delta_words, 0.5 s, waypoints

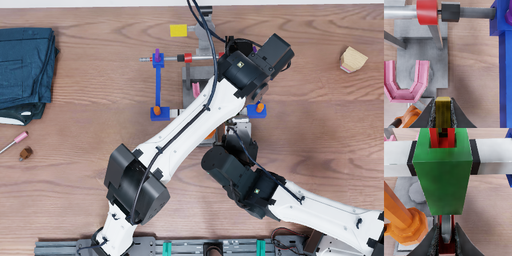R 94 763 261, -3 51 86, 100 1 3, 12. L 93 687 353, -4 88 48, 100 3 3, 11. Camera 891, 0 94 33, 100 0 0

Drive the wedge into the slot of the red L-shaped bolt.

R right 0 tipaway 0 close 12 L left 1 down 6 near 16 tipnear 1 tipleft 1 close 11
